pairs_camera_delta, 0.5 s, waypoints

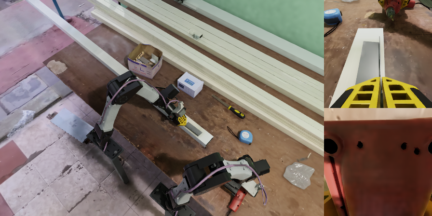R 346 341 1055, 9 44 89, -63 72 -29, 74. L 116 83 1181, 68 73 0, -67 62 -41, 2. Camera 1107, 0 -53 -85

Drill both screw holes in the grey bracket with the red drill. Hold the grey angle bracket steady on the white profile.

R: position x=+1 y=-6 z=-8 rotation rx=+0.0 ry=-0.4 rz=+0.2 grip=-41 | L: position x=+1 y=+0 z=+1 rotation rx=+0.3 ry=+0.1 rz=-0.2 grip=-2
